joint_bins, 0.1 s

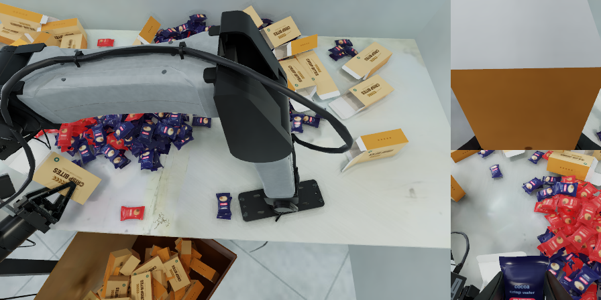R joints 76 106 98 -37 17 21, 170 85 238, 45 59 -67, 76 -65 -6, 28. L joints -94 104 13 76 -49 -52, 103 72 88, 71 -69 -17, -45 -62 64, 40. Camera -121 -246 599, 43 -7 -90, -18 -98 -1

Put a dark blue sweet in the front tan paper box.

130 132 131 129 129 126 45 128 128 128 128 128 128 100
